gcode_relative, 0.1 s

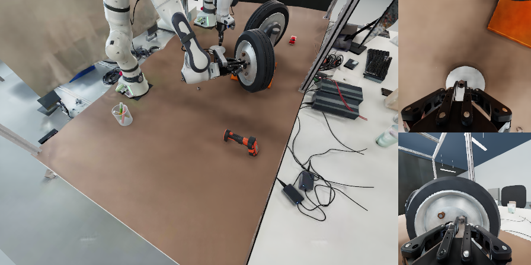R 618 -246 240, 68 74 0, 73 -67 -9, 20. L 286 160 66, -1 0 -100, 51 -86 0, 21. Camera 853 -1130 863, -29 48 -83, 87 50 -2

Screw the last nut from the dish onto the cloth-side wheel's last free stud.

T1 G91 G1 X-0.1 Y-0.4 Z0.6 A0.0 B0.0 C0.0 S0.2
T2 G91 G1 X-0.1 Y0.0 Z0.5 A0.0 B0.0 C0.0 S0.0
